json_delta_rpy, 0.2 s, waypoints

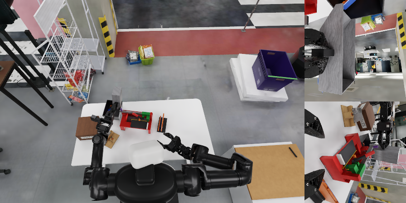R 355 -111 190, 64 64 -42, 70 -71 0, 69. L 651 248 229, 95 -28 -14, 11 -12 99, 16. Camera -113 -26 1424, 55 -2 -84, -4 -100 0

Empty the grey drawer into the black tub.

{"right": {"position": {"x": 0.1, "y": 0.0, "z": 0.2}, "grip": 0.76}, "left": {"position": {"x": -0.3, "y": -1.0, "z": 0.2}, "rotation": {"roll": -0.1, "pitch": 0.0, "yaw": -0.2}, "grip": 0.00}}
